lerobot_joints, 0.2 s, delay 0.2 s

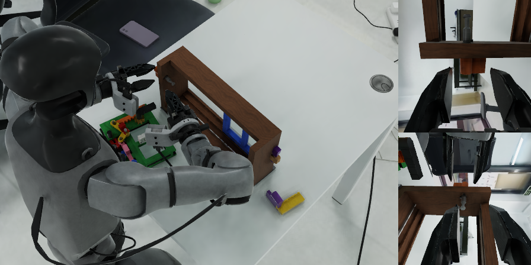R joints -78 -47 108 -7 -16 6 -41, 279 46 148, 37 93 -7, 2 6 100, 32. L joints -77 76 -122 -32 -14 36 63, 308 143 130, 93 -33 -12, -13 0 -99, 42. Camera -168 -475 1054, 40 38 -84, 69 -72 0
{"right_j1.pos": -77.9, "right_j2.pos": -47.4, "right_j3.pos": 108.5, "right_j4.pos": -7.4, "right_j5.pos": -15.5, "right_j6.pos": 5.5, "right_j7.pos": -41.0, "right_grip.pos": 40, "left_j1.pos": -76.8, "left_j2.pos": 75.5, "left_j3.pos": -121.8, "left_j4.pos": -32.1, "left_j5.pos": -13.6, "left_j6.pos": 36.4, "left_j7.pos": 62.6, "left_grip.pos": 52}

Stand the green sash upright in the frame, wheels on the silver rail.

{"right_j1.pos": -77.9, "right_j2.pos": -47.4, "right_j3.pos": 108.5, "right_j4.pos": -7.4, "right_j5.pos": -15.5, "right_j6.pos": 5.5, "right_j7.pos": -41.0, "right_grip.pos": 41, "left_j1.pos": -75.9, "left_j2.pos": 78.3, "left_j3.pos": -124.1, "left_j4.pos": -35.6, "left_j5.pos": -11.8, "left_j6.pos": 37.9, "left_j7.pos": 64.1, "left_grip.pos": 53}
